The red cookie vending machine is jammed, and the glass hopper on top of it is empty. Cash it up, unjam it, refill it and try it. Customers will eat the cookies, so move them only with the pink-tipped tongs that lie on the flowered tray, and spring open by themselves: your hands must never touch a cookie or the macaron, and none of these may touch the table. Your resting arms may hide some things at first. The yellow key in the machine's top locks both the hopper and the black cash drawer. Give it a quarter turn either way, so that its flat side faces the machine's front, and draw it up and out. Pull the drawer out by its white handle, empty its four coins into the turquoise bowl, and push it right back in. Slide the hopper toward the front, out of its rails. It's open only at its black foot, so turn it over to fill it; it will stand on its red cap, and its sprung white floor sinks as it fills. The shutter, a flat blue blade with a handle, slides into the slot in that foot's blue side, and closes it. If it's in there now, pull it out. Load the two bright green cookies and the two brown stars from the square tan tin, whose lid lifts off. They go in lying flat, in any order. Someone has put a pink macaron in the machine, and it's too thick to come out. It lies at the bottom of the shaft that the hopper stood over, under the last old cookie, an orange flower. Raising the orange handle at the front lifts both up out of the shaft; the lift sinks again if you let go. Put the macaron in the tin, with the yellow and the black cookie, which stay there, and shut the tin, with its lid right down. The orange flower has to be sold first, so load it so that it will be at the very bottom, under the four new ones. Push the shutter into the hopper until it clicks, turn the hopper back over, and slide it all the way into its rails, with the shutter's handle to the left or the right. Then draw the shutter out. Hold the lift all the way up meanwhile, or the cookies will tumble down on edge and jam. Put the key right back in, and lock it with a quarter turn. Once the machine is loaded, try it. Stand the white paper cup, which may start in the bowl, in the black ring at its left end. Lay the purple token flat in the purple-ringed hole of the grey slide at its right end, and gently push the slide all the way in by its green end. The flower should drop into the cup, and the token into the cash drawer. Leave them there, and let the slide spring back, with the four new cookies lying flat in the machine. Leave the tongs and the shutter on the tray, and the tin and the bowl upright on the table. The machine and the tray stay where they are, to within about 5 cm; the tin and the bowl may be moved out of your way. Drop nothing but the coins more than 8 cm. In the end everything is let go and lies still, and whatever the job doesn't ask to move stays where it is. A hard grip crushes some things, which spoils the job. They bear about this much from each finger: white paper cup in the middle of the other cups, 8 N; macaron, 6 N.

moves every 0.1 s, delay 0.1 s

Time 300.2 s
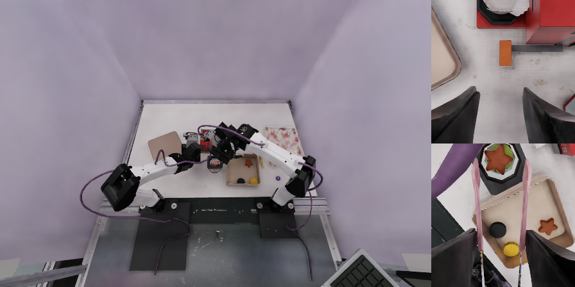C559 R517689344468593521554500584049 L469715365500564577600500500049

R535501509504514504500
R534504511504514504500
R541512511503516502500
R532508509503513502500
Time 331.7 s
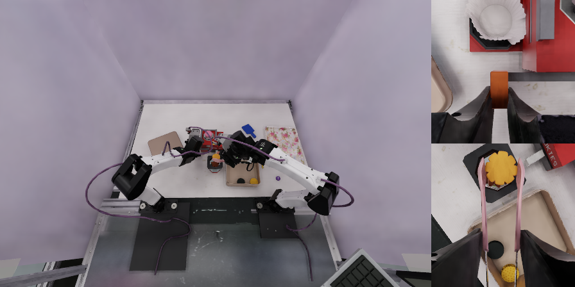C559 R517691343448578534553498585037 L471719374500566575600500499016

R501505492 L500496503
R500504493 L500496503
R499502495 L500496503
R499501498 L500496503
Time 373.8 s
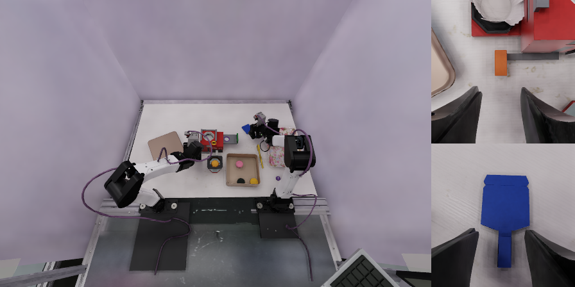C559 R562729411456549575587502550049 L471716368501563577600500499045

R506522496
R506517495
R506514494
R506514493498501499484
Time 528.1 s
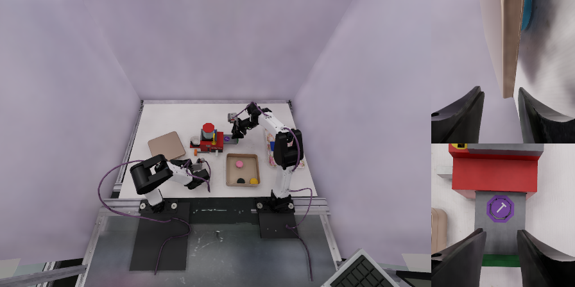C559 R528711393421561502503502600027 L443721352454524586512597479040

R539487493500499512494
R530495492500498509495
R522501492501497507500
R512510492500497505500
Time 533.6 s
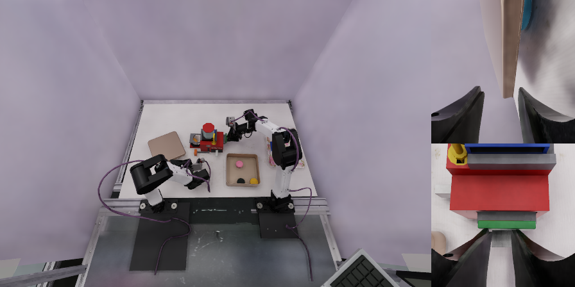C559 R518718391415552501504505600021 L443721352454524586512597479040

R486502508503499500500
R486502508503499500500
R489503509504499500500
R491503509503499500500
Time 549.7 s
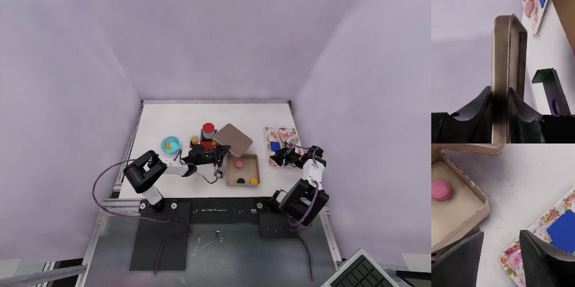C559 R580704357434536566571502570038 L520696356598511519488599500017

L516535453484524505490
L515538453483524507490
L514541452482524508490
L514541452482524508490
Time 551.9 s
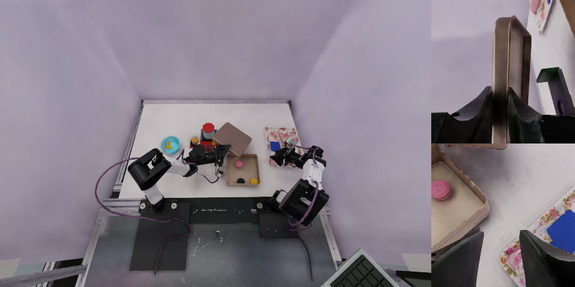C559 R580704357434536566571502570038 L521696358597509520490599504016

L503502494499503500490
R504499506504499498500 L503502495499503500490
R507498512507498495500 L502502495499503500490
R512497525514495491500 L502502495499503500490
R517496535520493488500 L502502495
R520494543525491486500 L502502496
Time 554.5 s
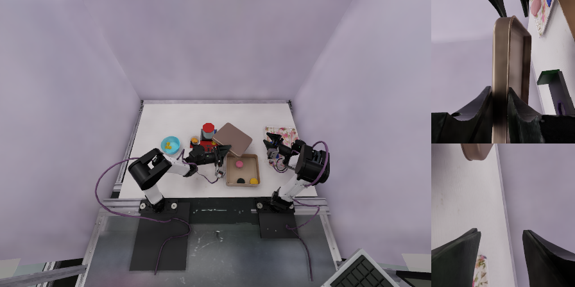C559 R571708385418508556514407535048 L521696357598508519491599504016

R477485485508504496500 L500501498
R483488490506505498500
R487493492503505499500 L500501498
R489494495502505499500
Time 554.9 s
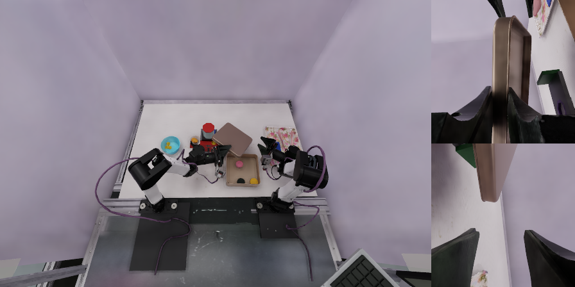C559 R563706379417508556512406532048 L521696357598508519491599504016

R492493497503505499500
R495492500503504499500
R497494501502504499500 L500501499
R497495501502504499500
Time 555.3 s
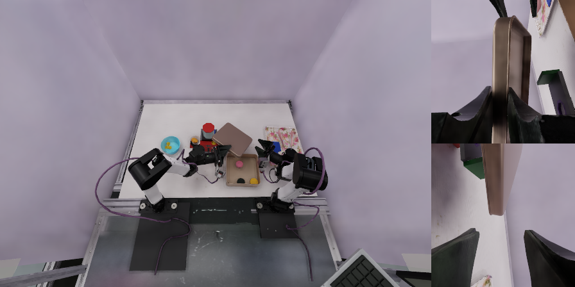C559 R560707376418508556512406532048 L521696357598508519491599504016

R496495500501503499500
R495497499 L500502499
R495497500
R497499500
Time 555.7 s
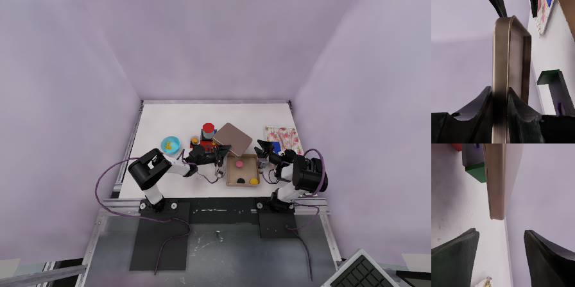C559 R559707375417508556512406532048 L521696357598508519491599504016

R499498502500503500500
R501495505501503500500
R502494506502503500500
R502494506502503499500
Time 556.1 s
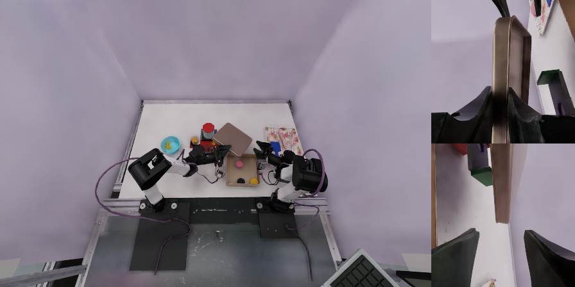C559 R558707374417509555512406533048 L521696357598508519491599504016

R502494506502503499500
R502495505502503499500
R501496504
R500498503
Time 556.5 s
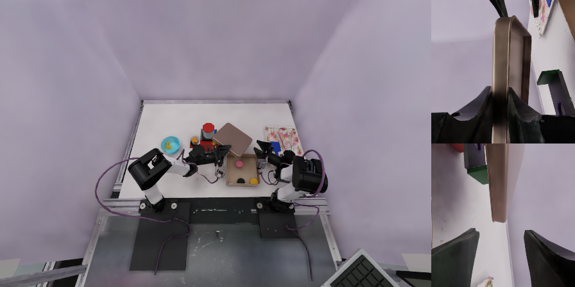C559 R558706374419509557512406532048 L521696357598508519491599504016

R500498503
R500498502
R500497501
R500497501
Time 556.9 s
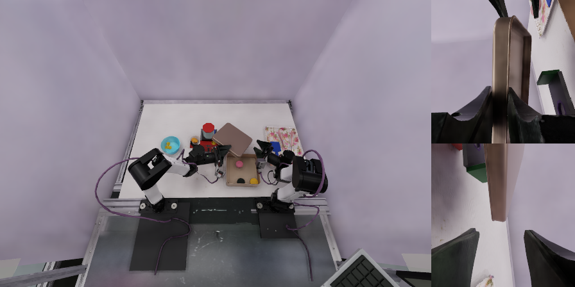C559 R558707375419509558513406532048 L521696357598508519491599504016

R500497501
R500498501
hold
hold
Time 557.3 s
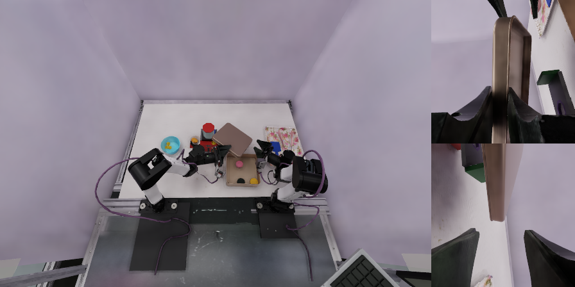C559 R558706375419509558512406531048 L521696357598508519491599504016

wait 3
R497500500
R494500501
R490501501499500501500
R489502502
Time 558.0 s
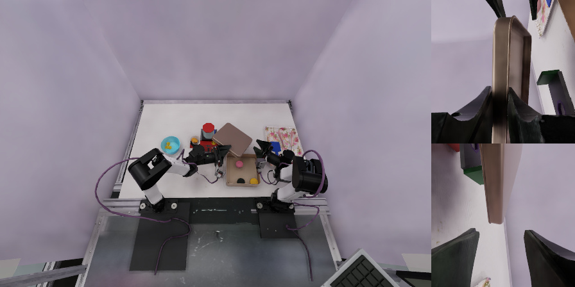C559 R556705375418508557512405530048 L521696357598508519491599504016

R490504504
R491507506498502501500
R492508508497502501500
R493506509498503501500
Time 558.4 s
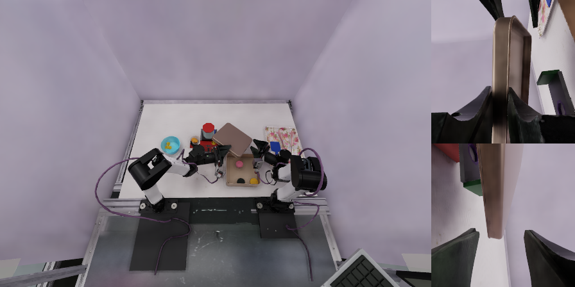C559 R552706375417508555512406531048 L521696357598508519491599504016

R497503508499503500500
R497503507499503500500
R497504507498503500500
R496505507
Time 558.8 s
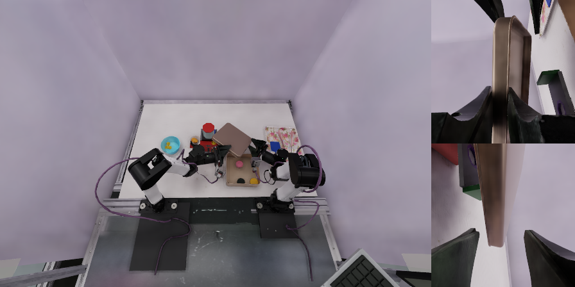C559 R550705377417507556512406530048 L521696357598508519491599504016

R496506506
R496507506
R498506504498502500500
R499506503
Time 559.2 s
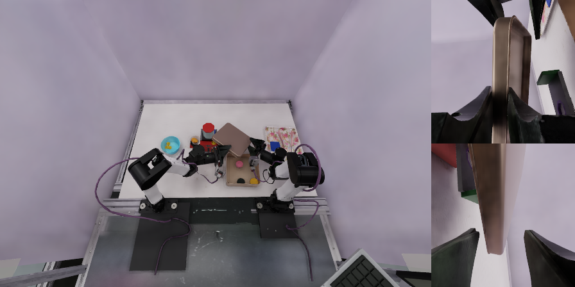C559 R548706378417508556512406531048 L521696357598508519491599504016

R502505503
R502505502
R502504502498501500494
R502504502498501500494
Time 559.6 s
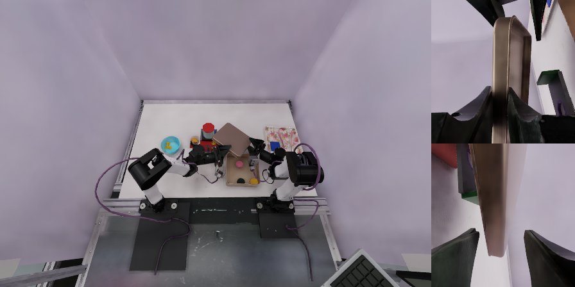C559 R548706379417508556512406531048 L521696357598508519491599504016

R502504502498501500490
R501505501498501500494
R501505500
R501503500
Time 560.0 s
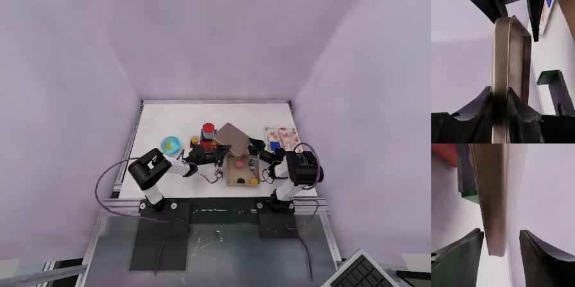C559 R548707379418508556513406532038 L521696357598508519491599504016

hold
hold
R500500499500500500494
R500500499500500500494
R500500500500500500488
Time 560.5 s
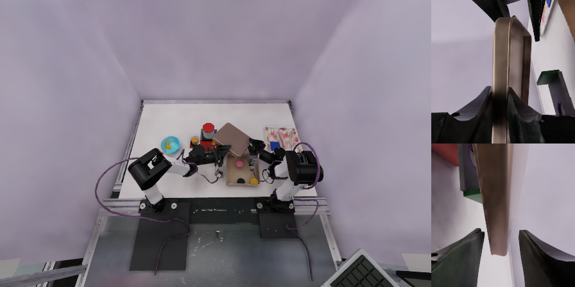C559 R548707379418508557513406532033 L521696357598508519491599504016

R500500500500500500492
R500500499500500500494
hold
hold
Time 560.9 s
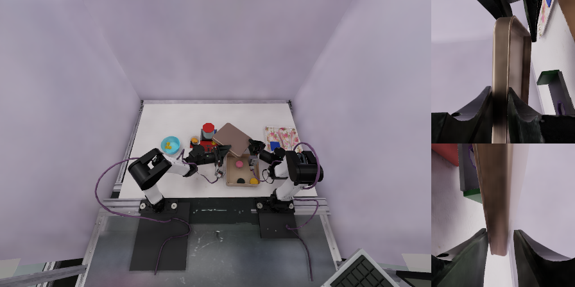C559 R548707379418508557513406532026 L521696357598508519491599504016

hold
R500500499500500500494
R500500500500500500494
R500500500500500500488
R500499500501500500491
R500499500501500500494
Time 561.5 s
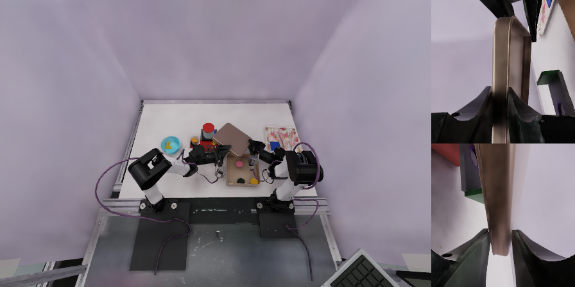C559 R548707379418509556513406533022 L521696357598508519491600503016

R500499500501500500494
R500499500501500500504
hold
hold
hold
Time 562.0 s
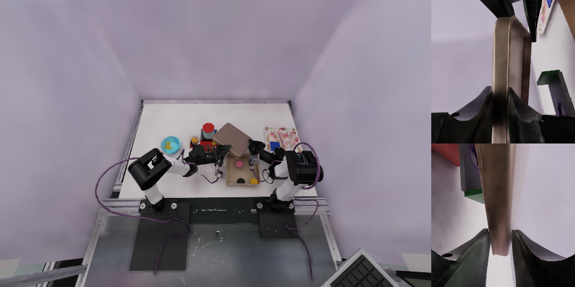C559 R548707379418509556513406533022 L521696357598508519491600503016

hold
hold
hold
hold
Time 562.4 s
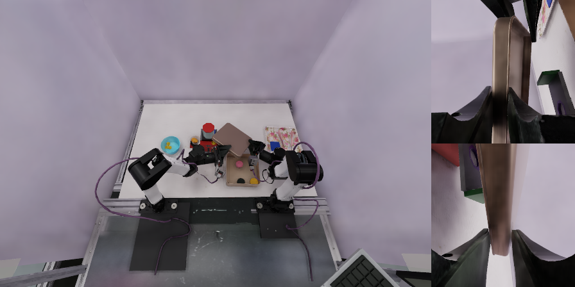C559 R548707379418508557513406532022 L521696357598508519491600503016

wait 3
L500501499500500501514
L500501499500500501508
L500501499500500501507
L498497506502497500500
R500503499 L497497508503496500500
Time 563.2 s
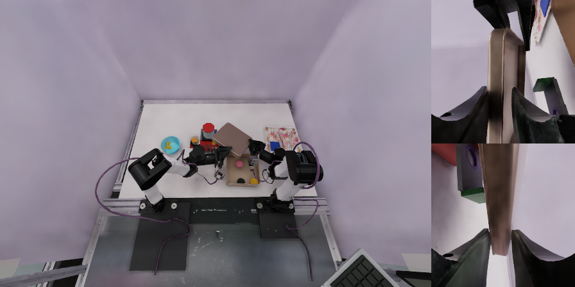C559 R548707379418508557512405530021 L522697355599509514490600501025

R500503499 L498497508503496500500
R500502499 L498497508502496500500
R500502499 L498497508502496500522
R500502499 L498497508502496500522
R500502499 L498495508503496499517
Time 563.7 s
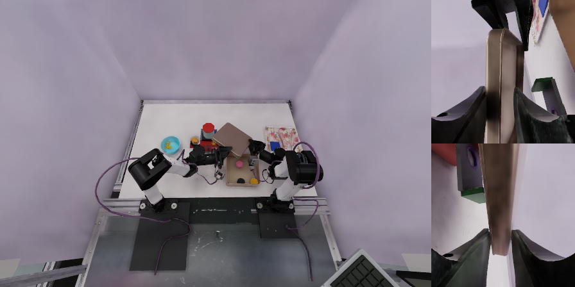C559 R548707379418508557513406531021 L522699354598512514488599499046

R500502499 L498488508505496497500
R500502500 L498488508505496497500
L499488507505497497500
L499488506504497497500
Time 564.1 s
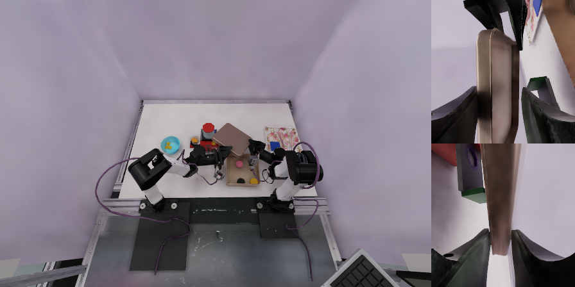C559 R548707379418508557513406531021 L522699355598513515487599500047

L499489506504498497500
L499489505503498497500
L498489506503495498500
L497490507502491499500
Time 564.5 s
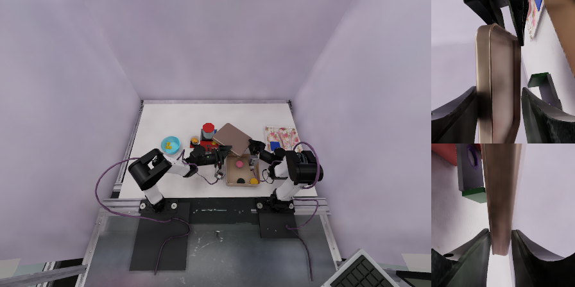C559 R548707379418508557513406532021 L521699356597512519487599501047

L495491507502486501500
L494492506501482502500
L493493504500481504500
L492497504498479505500
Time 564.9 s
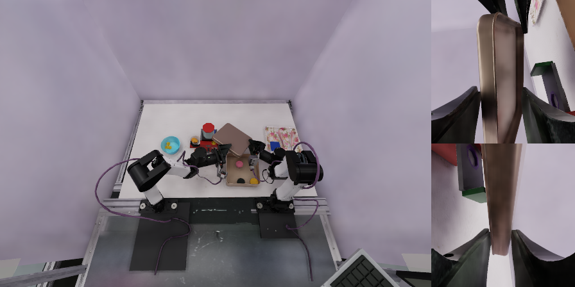C559 R548707379418508557513406532021 L521697358594513532486599502047

L490502504497479506500
L490503505496478506500
L490502506496478505500
L491498506497477505500
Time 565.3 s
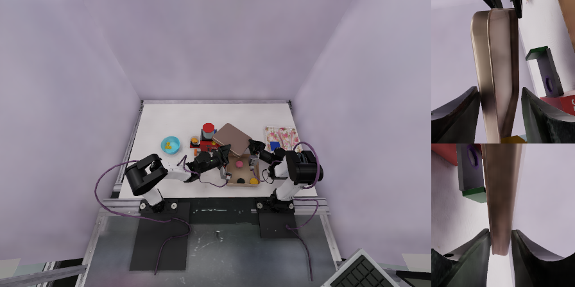C559 R548707379418508557513406532021 L520699358585520548478598498047

L492494507497477504500
L492494507497477504500
L491493507497478503500
L492493506498478503500
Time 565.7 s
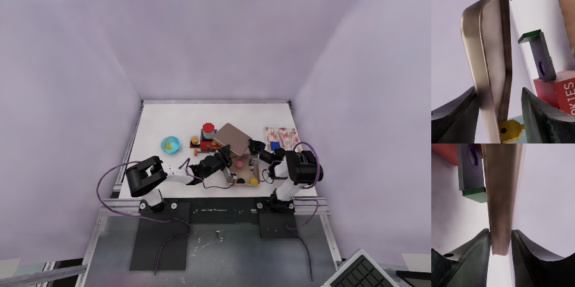C559 R548707379418508557513406532021 L519699358573525564473596493047

L494492505498480502500
L497492504498482501500
L500495503498487500500
L502499502498491500500
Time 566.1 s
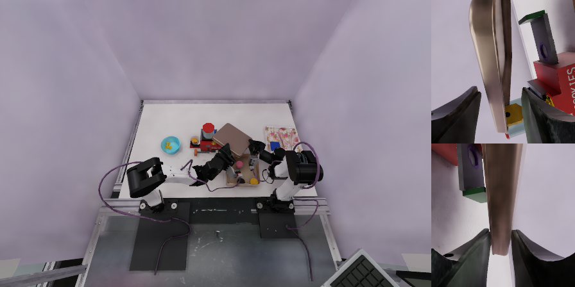C559 R548707379418508557513406532021 L518696359561526575473596489047

L502501501498495500500
L503499500498498499500
L504497500
L506496500498500497500
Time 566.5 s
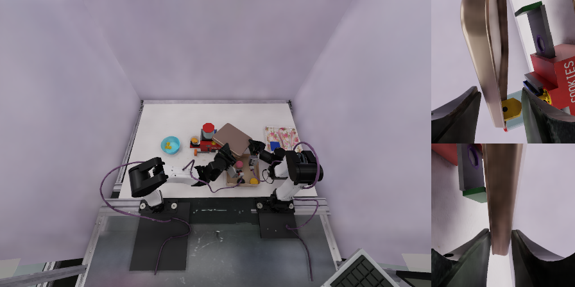C559 R548707379418508557513406532021 L517698360557528577471595487047

L506496500498500497500
L506496500498500497500
L506496500
L504498499
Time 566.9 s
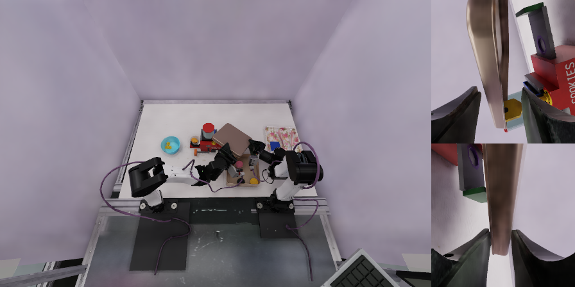C559 R548707379418508557513406532021 L518696360557527577473595486047

L502501499
L501502499
hold
hold
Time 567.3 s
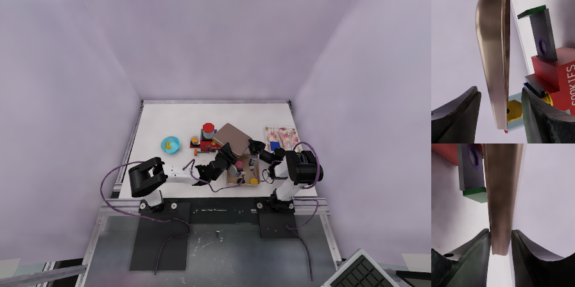C559 R548707379418508557513406532021 L519696360558528577474595485047

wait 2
L500501501500500501500
L499502502499499502500
L498502503498498502500
L498501505497498502500
L497500506497497501500
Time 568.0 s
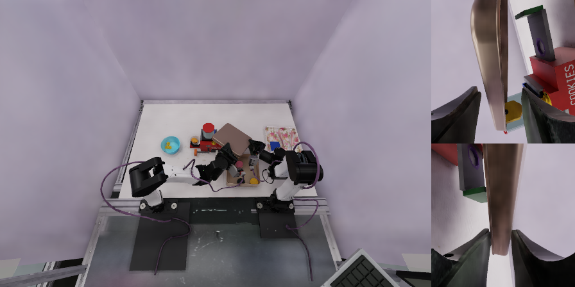C559 R548707379418508557513406532021 L519697360557530577472595484047

L496500507496497501500
L496500507497497501500
L495500507497497501500
L495499507498497501500
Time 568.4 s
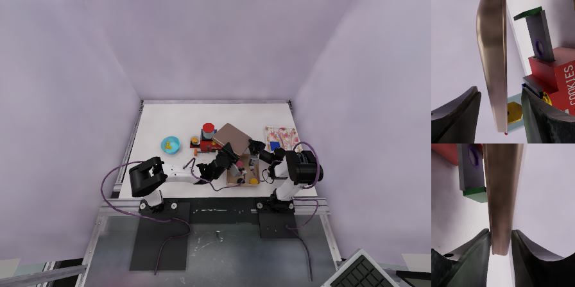C559 R548707379418508557513406532021 L520696360556532576471594481047

L495499506
L495499506
L495499505
L495499505500498499488
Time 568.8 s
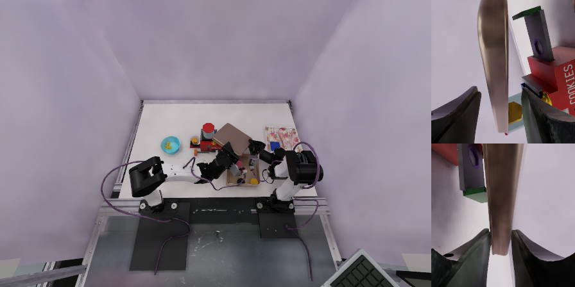C559 R548707379418508557513406532021 L520697361555534576470593480047

L495499505500499499488
L496498505500499499491
L497498503
L499498500
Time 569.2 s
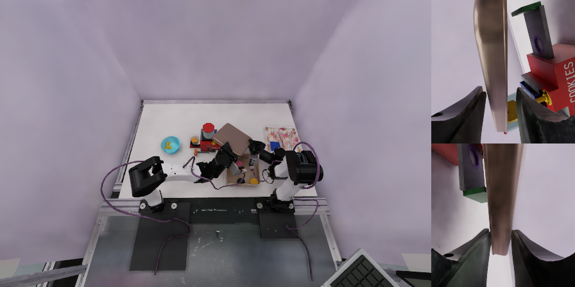C559 R548707379418508557513406532021 L518697362554534577471593479036

L500498499
L500498499501500499488
L500498499501500499488
L500498499501500499491
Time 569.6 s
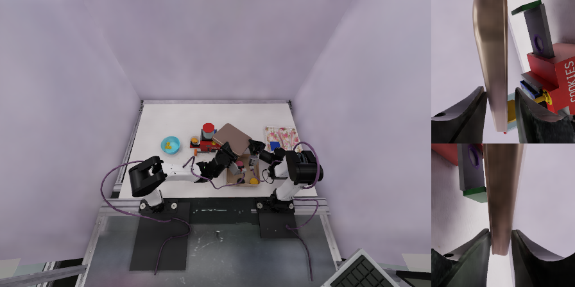C559 R548707379418508557513406532021 L518697362554534577471593479025

hold
hold
hold
L499500499500500500488
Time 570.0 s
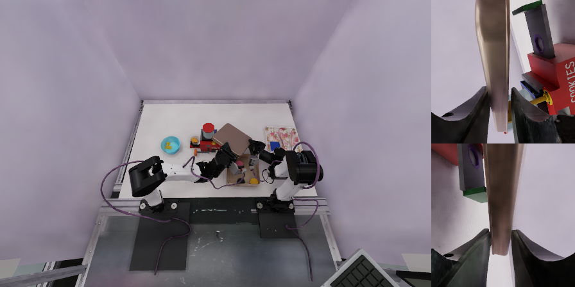C559 R548707379418508557513406532021 L519696362554533577472594480024

L499500499500500500488
L499501499500500501491
L498501500500500501495
hold
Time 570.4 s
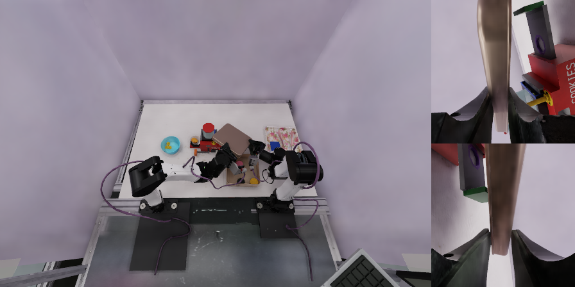C559 R548707379418508557513406532021 L519696362554533577472594480017

hold
L499501499500500501484
hold
hold
hold
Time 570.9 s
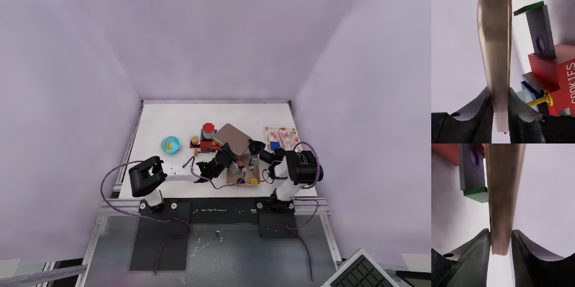C559 R548707379418508557513406532021 L519696362554533577472594480017

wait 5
R501499500500500500514
hold
hold
R500497500501500500491
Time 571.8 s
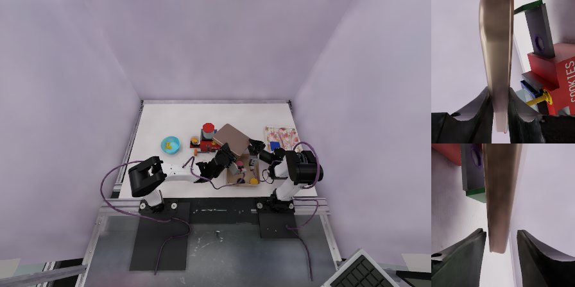C559 R548708379418509557512406533034 L518696362554533577471594480017

R500497500501500500490
R500497500501500500492
R501496501
R500496501
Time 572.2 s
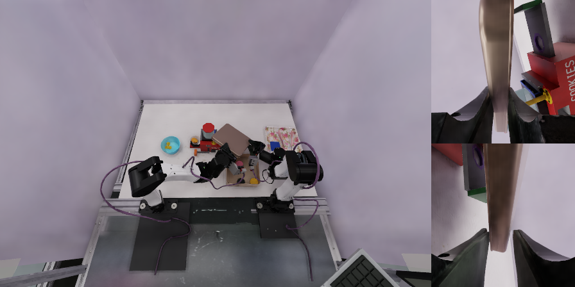C559 R548708379418510556512407534025 L518696362554533577471594480016

R500496501
R499496501502500500523
R500496501502500500523
R500496501502500500518
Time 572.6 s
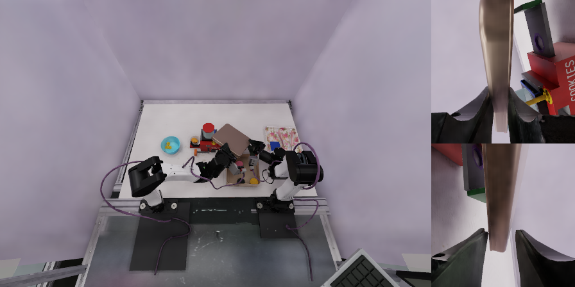C559 R548708379418509556512407533046 L518696362554533577471594480017

R501498501
hold
hold
hold
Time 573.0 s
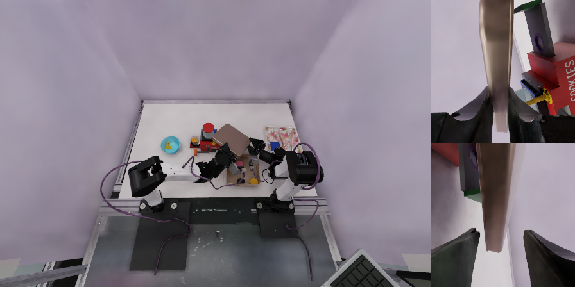C559 R548707379418508557512406532047 L518696362554533577471594480017

R502500496
R506499492500498500500
R511499487
R515500483
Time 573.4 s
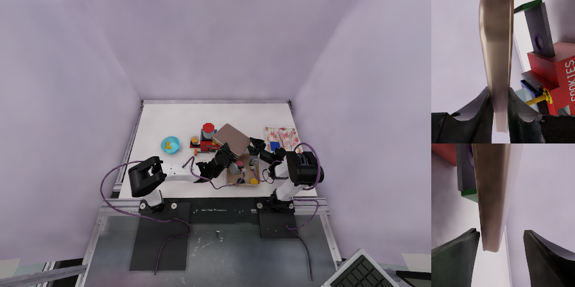C559 R550705379418507556512405530047 L518696362554533577472594480017

R517503479496499501500
R517504479495499502500
R516508479488501505500
R514514479481502508500
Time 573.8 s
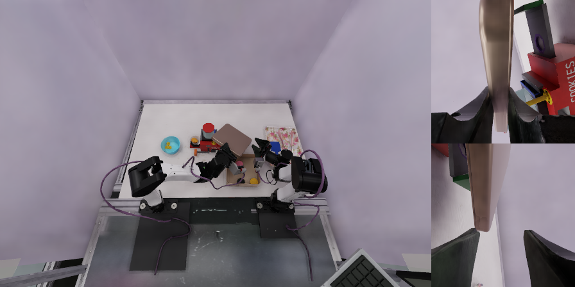C559 R556702375419505558513404526047 L518696362554533578472594479016

R512516480475503510500
R510518481471504513500
R509522481468505514500
R508525482467505515500
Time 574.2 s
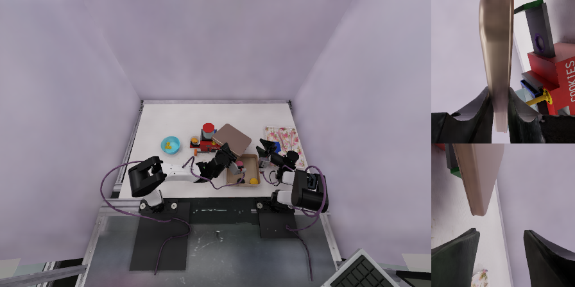C559 R561700372422507562520409536047 L518696362554533578472594479017

R509524483467505516500 L500496500
R509521485468505516500 L500492500
R508517486469506516500 L500487500
R507515486470505516500 L500482500
